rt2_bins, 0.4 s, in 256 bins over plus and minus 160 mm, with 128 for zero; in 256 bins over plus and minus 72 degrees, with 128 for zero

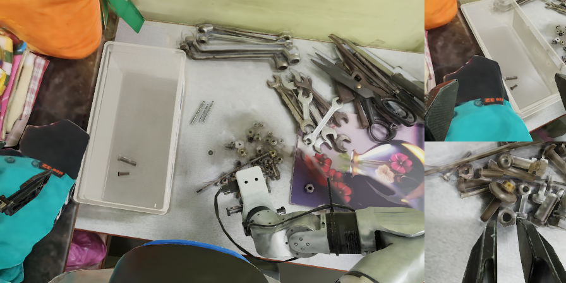R 180 -65 14, 42 18 -89, 40 -92 0, 15. L 158 279 263, 74 -33 -59, -37 -93 5, 82. Camera 98 -2 722, 26 4 -96, 14 -99 0

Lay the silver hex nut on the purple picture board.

0 128 128 142 128 128 150 255 128 128 128 128 128 128 0
